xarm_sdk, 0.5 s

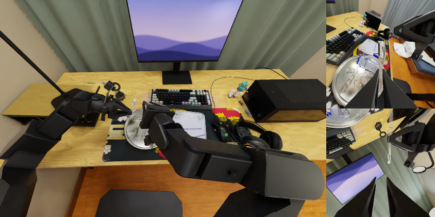R 549 -99 268, 84 49 -22, -33 79 52, 23. L 560 -13 197, 0 -93 -38, -92 -15 37, 7. Base. Camera 298 -163 594, 58 2 -81, 4 -100 0
right.set_servo_cartesian([548.7, -98.9, 268.1, 113.3, 55.8, 140.1])
right.set_gripper_position(194)
left.set_servo_cartesian([560.0, -13.5, 197.3, 135.5, -58.1, -40.9])
left.set_gripper_position(63)
base.move(0.0, 0.0, 0.0)

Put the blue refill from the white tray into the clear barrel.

right.set_servo_cartesian([531.0, -145.8, 251.8, 124.7, 44.2, 138.1])
right.set_gripper_position(205)
left.set_servo_cartesian([559.9, -13.5, 197.6, 135.5, -58.1, -40.9])
left.set_gripper_position(0)
